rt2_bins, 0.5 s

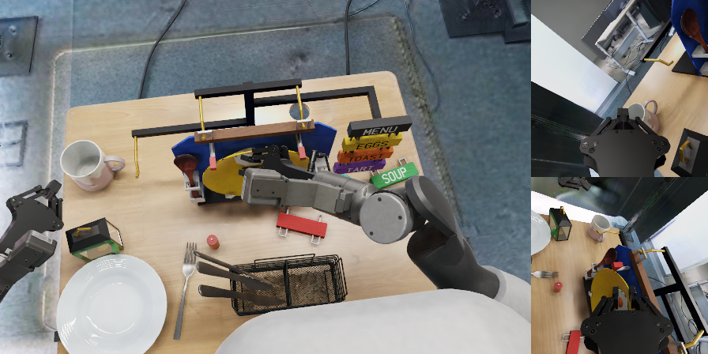R 367 37 264, 56 67 -49, 80 -27 54, 17. L 396 363 213, 89 -42 -19, -42 -58 -70, 0. Camera 96 43 912, 36 -5 -93, -13 -99 0

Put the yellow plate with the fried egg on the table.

0 133 120 130 85 127 136 192 132 162 123 128 125 142 255
